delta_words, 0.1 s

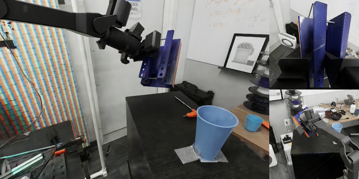R 69 105 506, 79 44 43, 60 -40 -69, 14. Camera 337, 0 43 90, 100 1 0

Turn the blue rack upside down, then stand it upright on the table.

R left 4 down 42 away 3 tipnear 15 ccw 5 tipleft 5 close 14
